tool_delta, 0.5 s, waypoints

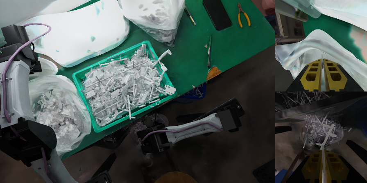R 94 1187 -53, -13 99 1, 73 9 67, 4. L -459 679 204, -59 80 3, 78 56 28, 4. Camera 749, 0 99 17, 100 0 0

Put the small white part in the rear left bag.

R480532542491490497496 L500500500500500500496
